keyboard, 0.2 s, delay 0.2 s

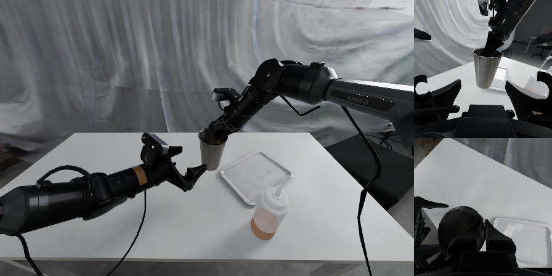R 39 266 385, -45 84 29, 75 19 63, 8. L -52 293 305, 69 25 68, 70 1 -71, 100. Camera 487, 0 59 81, 100 1 0

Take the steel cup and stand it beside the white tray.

R> x8 L> d21 f5 w18 i1 j1
